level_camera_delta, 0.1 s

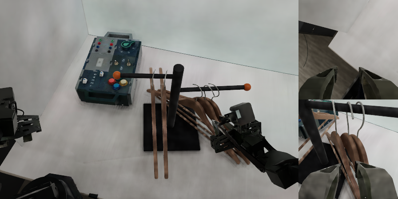R 215 649 369, -29 51 81, 94 -1 34, 21. L -396 651 301, -29 95 9, 90 24 37, 39. Camera 835, 0 82 57, 100 0 0

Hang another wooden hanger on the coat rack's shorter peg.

R511506506500488499501 L500500500500500500501
